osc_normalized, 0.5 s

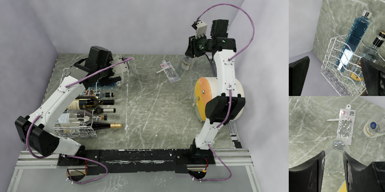R 464 -262 309, 67 44 -59, 51 -86 -6, 29. L 361 165 284, 74 -20 -65, -67 -33 -66, 86. Camera -189 1 931, 52 -4 -85, -1 -100 4

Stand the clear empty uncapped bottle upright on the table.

[0.078, -0.218, -0.021, 0.008, -0.006, -0.356, 1.00, 0.067, 0.323, -0.053, 0.355, 0.067, -0.050, -1.00]
